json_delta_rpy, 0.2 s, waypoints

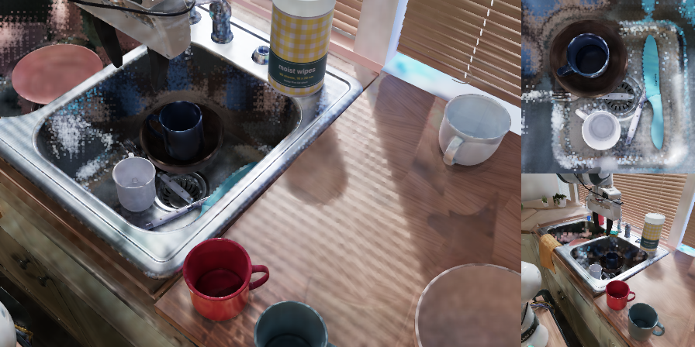R 463 134 174, 0 4 -100, -1 -100 -4, 79. Camera 75 -394 716, 50 38 -78, 61 -79 0

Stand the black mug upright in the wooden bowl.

{"arm": {"position": {"x": 1.8, "y": -4.2, "z": 1.5}, "rotation": {"roll": -2.6, "pitch": -0.2, "yaw": -0.5}, "grip": 1.00}}
